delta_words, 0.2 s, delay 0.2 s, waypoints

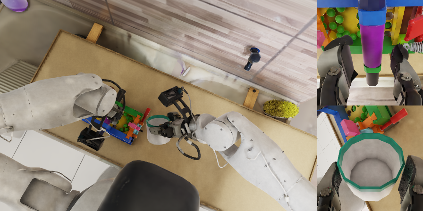R 6 905 129, -69 71 17, 69 56 47, 77. L -159 917 173, 0 100 1, -89 0 45, 45. Camera 1060, 0 98 21, 100 0 0

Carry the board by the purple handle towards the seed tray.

R right 0 cw 1 close 41 L left 1 down 12 near 2 tipright 1 open 1
